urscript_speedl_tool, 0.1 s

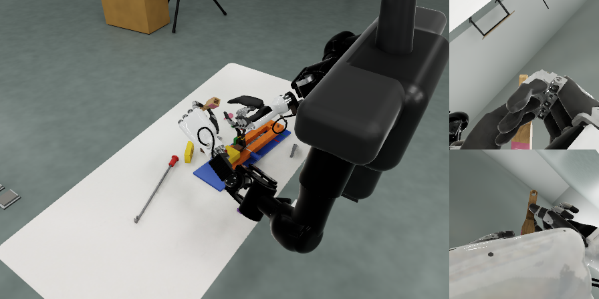R 5 576 864, -95 -14 28, -31 63 -72, 27, tips -36 123 221, -31 165 205, -40 120 158, -60 125 150, -80 130 142. L -60 590 891, 17 -15 97, -79 -61 4, 9, tips 36 132 219, 33 158 206, 41 123 159, 61 128 151, 82 134 144. Camera 841, 0 65 76, 100 0 0

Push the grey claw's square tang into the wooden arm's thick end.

speedl(in_tool([-0.033, -0.041, -0.004, 0.14, -0.32, -0.15]), a=5) # right
rq_move(166) # right
set_thumb([0.000, 0.000, 0.000]) # right
set_index([0.000, 0.000, 0.000]) # right
set_middle([0.000, 0.000, 0.000]) # right
set_ring([0.000, 0.000, 0.000]) # right
set_little([0.000, 0.000, 0.000]) # right
speedl(in_tool([0.000, 0.000, 0.000, 0.00, 0.00, 0.00]), a=5) # left
rq_move(255) # left
set_thumb([0.000, 0.000, 0.000]) # left
set_index([0.000, 0.000, 0.000]) # left
set_middle([0.000, 0.000, 0.000]) # left
set_ring([0.000, 0.000, 0.000]) # left
set_little([0.000, 0.000, 0.000]) # left
